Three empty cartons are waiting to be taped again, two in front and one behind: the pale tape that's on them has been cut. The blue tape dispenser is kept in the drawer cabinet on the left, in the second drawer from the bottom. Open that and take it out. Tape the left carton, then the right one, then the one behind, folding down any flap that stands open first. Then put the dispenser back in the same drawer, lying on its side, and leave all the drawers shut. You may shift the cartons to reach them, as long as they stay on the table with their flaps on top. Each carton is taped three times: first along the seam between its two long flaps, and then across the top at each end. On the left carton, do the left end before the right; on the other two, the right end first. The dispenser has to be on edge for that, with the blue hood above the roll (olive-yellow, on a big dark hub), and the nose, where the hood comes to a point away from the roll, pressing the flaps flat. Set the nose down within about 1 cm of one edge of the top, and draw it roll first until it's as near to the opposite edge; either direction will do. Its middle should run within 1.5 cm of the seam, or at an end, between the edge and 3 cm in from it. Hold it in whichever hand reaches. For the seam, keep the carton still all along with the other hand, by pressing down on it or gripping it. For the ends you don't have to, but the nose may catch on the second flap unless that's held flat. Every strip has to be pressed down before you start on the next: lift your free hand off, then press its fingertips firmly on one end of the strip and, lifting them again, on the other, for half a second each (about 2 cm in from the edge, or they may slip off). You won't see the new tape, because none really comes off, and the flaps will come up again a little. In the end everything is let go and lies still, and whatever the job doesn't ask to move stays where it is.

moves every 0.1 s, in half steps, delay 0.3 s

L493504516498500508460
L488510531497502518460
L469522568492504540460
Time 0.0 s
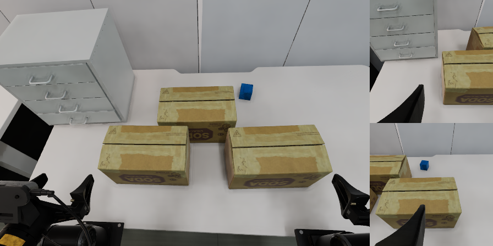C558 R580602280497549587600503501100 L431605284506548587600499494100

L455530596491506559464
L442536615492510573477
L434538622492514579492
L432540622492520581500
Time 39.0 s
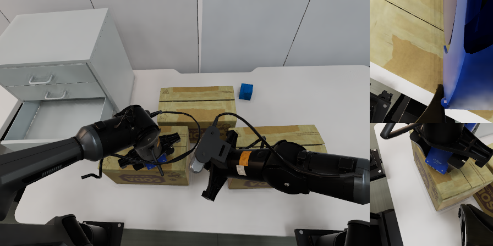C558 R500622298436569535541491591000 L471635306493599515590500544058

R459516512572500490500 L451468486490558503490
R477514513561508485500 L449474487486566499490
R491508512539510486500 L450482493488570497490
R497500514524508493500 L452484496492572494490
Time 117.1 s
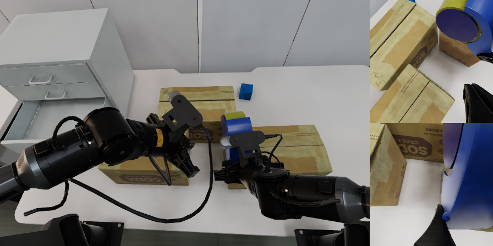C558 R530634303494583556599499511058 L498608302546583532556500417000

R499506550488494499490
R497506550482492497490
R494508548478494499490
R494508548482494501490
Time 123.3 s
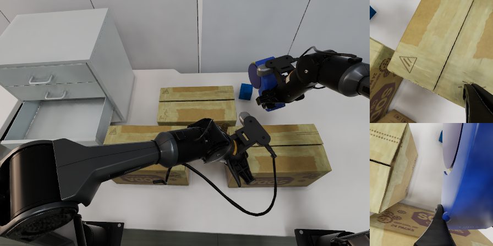C558 R562632348495594532596496527058 L531632309544587522545500411000

L503524562507488490500
L506528532504494494500
L501524510502498500500
L496522502500500502500
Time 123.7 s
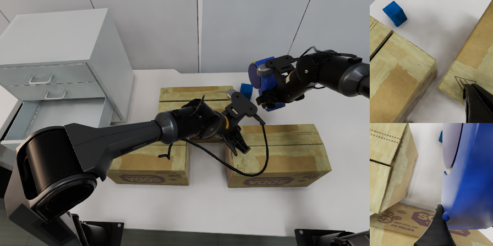C558 R562632348495594532596496527058 L530636326546583531557500418000

L494520500
L494520500
L492520498
L492520498496500506500
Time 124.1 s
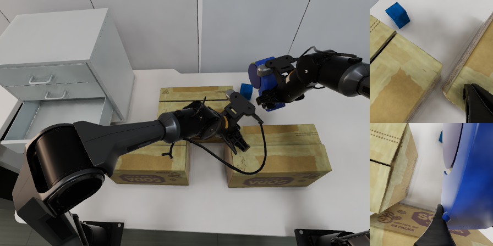C558 R562632348495594532596496527058 L531637327547582533557500418000

L494514498
L494506498498500504500
L490480503500498502500
L486454507500496500500
L449440513500488498500
L415426522500480496500
R494498498500496500490 L377430530502470494500
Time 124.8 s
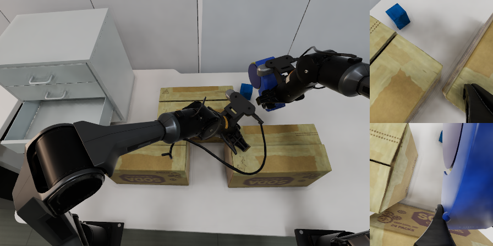C558 R562632348495594532596496527058 L530637327547582532557500418000

R486496497500494500490 L351446532500464494500
R449486485500478502490 L339458528500460496500
R415476474500462502490 L337460526500460496500
R374472460500444504490 L337458524504458494500
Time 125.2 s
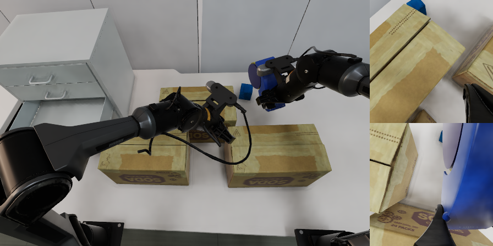C558 R562632348494595532596497527058 L516630330543583536566498425000

R351468454502434506490 L335458522506458494500
R341472448502430506490 L335460520508456496500
R339478446502428506490 L337460518508454496500
R339482442502428508490 L337460514510452495500
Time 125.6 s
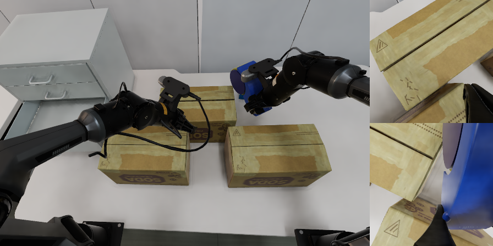C558 R544630342485595527586499551058 L484626334533583546584496445000

R341486440502428508490 L334460512510452497500
R343488436503428510490 L332460511512450499500
R342490434505428510490 L332460509514450501500
R348502434507430510490 L352462506514456501500
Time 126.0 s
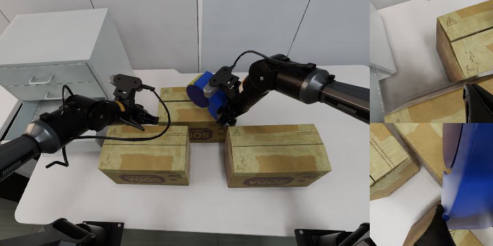C558 R517627333471594519558502581058 L457621337521580556596495471000

R356514433508434508490 L372466503512462501500
R391518447506448506490 L418470502510474501500
R422518462504462504490 L454474502510486501500
R457508480504480504490 L482478501508494502500
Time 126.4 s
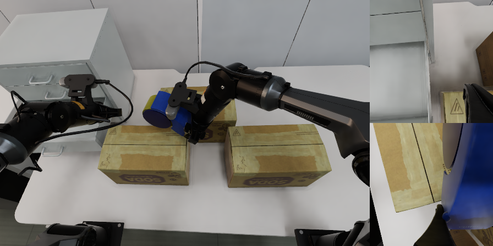C558 R494627324461592509527502596058 L434618338506578562600497495000

R480500493502492504490 L490478503508496502500
R492494498 L494478504508498502500
R492494502 L494478504508498502500
R494494502 L494478504508498500500
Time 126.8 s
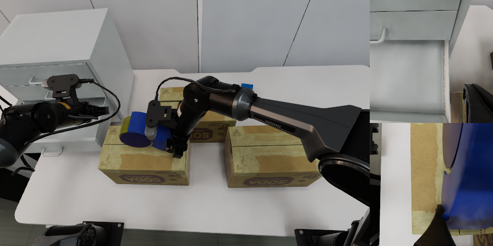C558 R483630317459591502507501600058 L426618337501578563600497503000

R494494502 L494478504508498500500
R494494502 L496482504506500500500
R496496502 L498486504
R496496502 L500490504
